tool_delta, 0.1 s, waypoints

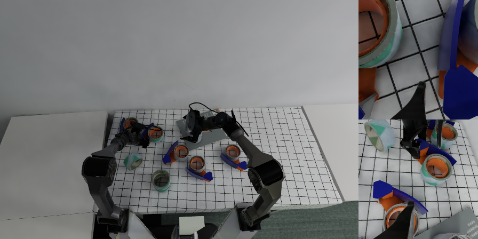R 25 838 466, -71 66 23, 11 -23 97, 97. L -213 1020 490, 17 90 40, 93 -1 -37, 72. Camera 1066, 0 85 52, 100 0 0

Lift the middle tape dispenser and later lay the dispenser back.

R498500499499500501501 L491501504499496501501
